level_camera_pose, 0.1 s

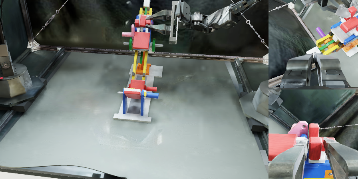R 52 326 918, -99 0 13, 9 -72 68, 19. L 21 241 1022, 64 76 16, -59 61 -53, 0. Camera 587, 0 56 83, 100 0 0
R513581480401500513509428568019 L505560505564576516441561447000

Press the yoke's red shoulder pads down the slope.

L506561505564575516441561447000
